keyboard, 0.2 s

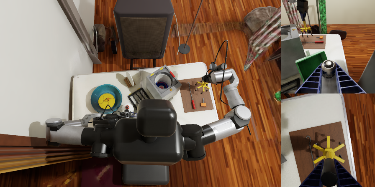R 500 1191 491, 4 94 35, 100 -2 -6, 22. L -8 1131 198, 97 21 15, 15 0 -99, 25. Camera 1403, -1 95 31, 100 1 0

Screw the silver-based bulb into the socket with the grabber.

R> r2 w1 x22 L> x25
